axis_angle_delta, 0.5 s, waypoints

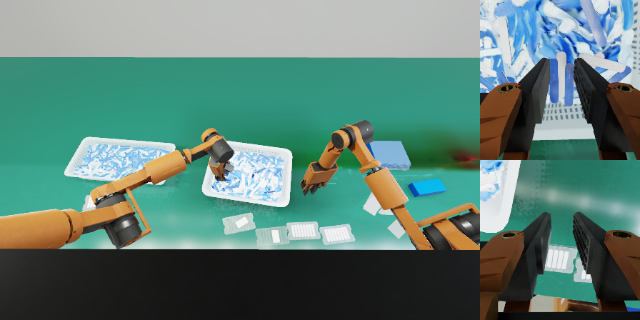R 430 -263 134, 0 0 -100, 19 -98 0, 21. L 524 69 86, 12 -7 -99, -93 34 -14, 23. Base. Camera 60 0 944, 53 0 -85, 0 -100 0

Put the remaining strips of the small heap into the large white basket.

right position: 0.0 0.0 0.0; rotation: -0.82 0.02 -0.57 0.1; gripper: 2.2
left position: 0.0 -0.4 0.1; rotation: -0.57 -0.55 -0.61 0.7; gripper: 3.4
base: 0.0 0.0 0.0
